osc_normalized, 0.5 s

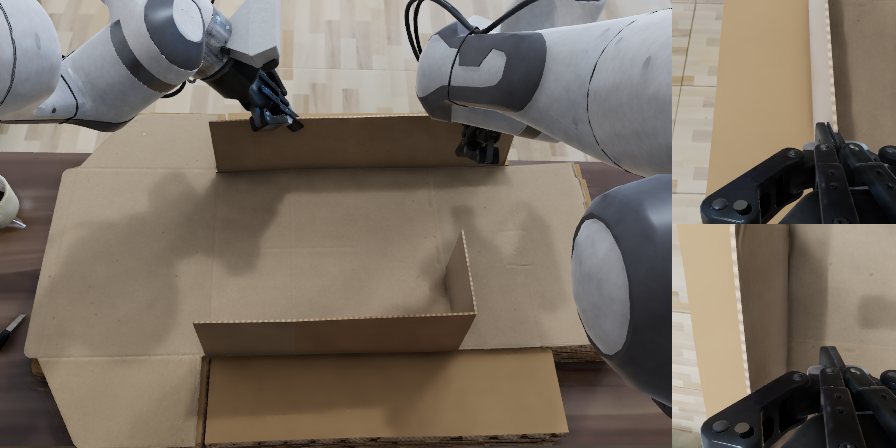R 610 -252 158, 16 10 -98, -98 -4 -17, 1. L 656 -2 159, 1 -61 -79, -100 -3 1, 4. Camera -5 -22 899, 55 -4 -84, -1 -100 5

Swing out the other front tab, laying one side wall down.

[-0.278, 0.257, 0.002, -0.004, 0.125, 0.005, 1.00, 0.000, 0.000, 0.000, 0.000, 0.000, 0.000, 1.00]
